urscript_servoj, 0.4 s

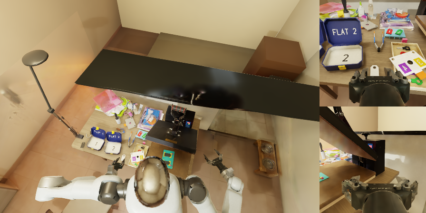R joints -120 60 74 102 40 5 -52, 305 -452 189, 89 38 -26, 39 -92 -1, 102. L joints 88 -2 26 -125 -61 -23 -36, 299 293 55, 75 -18 -63, -22 -98 1, 47. Camera -101 -20 1455, 56 -2 -83, -2 -100 1
servoj([-2.0875, 1.0525, 1.2911, 1.7884, 0.6973, 0.0949, -0.9129]) # right
rq_move(0) # right
servoj([1.5313, -0.0343, 0.4509, -2.1776, -1.0604, -0.4028, -0.6309]) # left
rq_move(138) # left

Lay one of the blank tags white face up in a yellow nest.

servoj([1.5646, 0.0032, 0.4827, -2.2002, -1.0453, -0.4486, -0.6575]) # left
rq_move(140) # left
